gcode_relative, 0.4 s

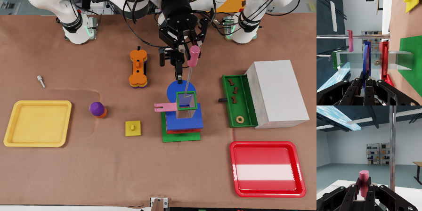R 584 97 637, 97 26 -2, 26 -97 -2, 22. L 430 105 192, 100 7 2, 2 0 -100, 8. Camera 874 25 1039, -35 -3 -93, -1 100 -2

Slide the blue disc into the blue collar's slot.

T1 G91 G1 X0.0 Y0.0 Z0.0 A0.0 B0.0 C0.0 S0.4
T2 G91 G1 X10.1 Y0.8 Z0.0 A0.0 B0.0 C0.0 S0.0
